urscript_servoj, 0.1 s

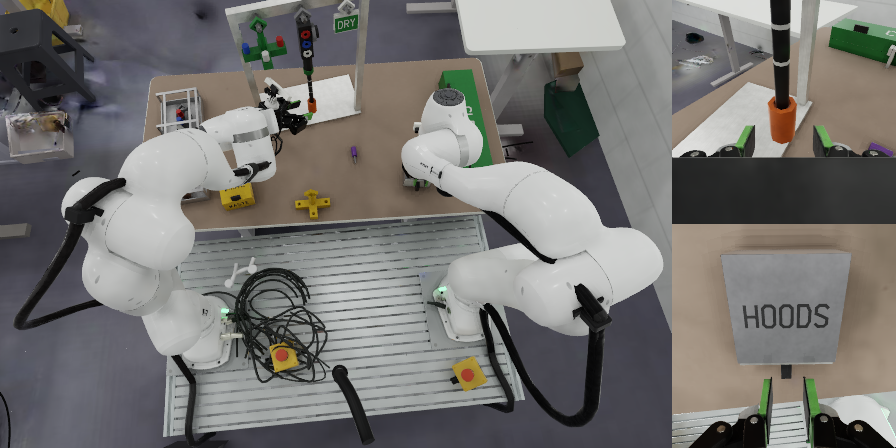R joints 8 -28 12 -154 9 119 23, 318 -289 73, -11 1 -99, -16 -99 0, 29. L joints -66 5 35 -127 -120 155 131, 561 45 137, 53 -72 -46, -81 -59 -1, 56. Camera -182 3 1127, 34 -2 -94, -9 -100 -1
servoj([0.1400, -0.4943, 0.2023, -2.6936, 0.1650, 2.0831, 0.3960]) # right
rq_move(170) # right
servoj([-1.1524, 0.0828, 0.6117, -2.2232, -2.0941, 2.6965, 2.2902]) # left
rq_move(94) # left

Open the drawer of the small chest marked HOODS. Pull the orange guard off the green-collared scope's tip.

servoj([0.1452, -0.4638, 0.2109, -2.7367, 0.1734, 2.1601, 0.3946]) # right
rq_move(169) # right
servoj([-1.1498, 0.1739, 0.6043, -2.1566, -2.1286, 2.6716, 2.2752]) # left
rq_move(93) # left
